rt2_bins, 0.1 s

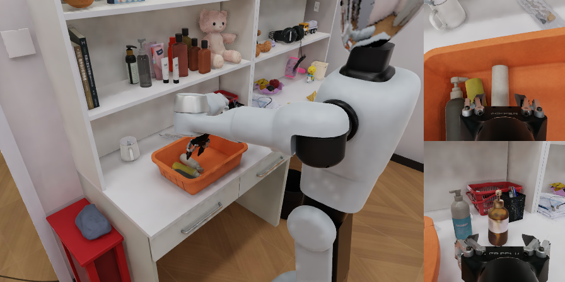R 542 -357 96, 82 -47 -34, -50 -87 0, 88. L 605 -28 68, 39 7 -92, -16 -98 -14, 62. Camera -159 778 835, 54 -66 -53, -78 -63 0

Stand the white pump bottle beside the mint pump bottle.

0 128 128 128 128 128 128 35 131 129 122 128 128 128 103
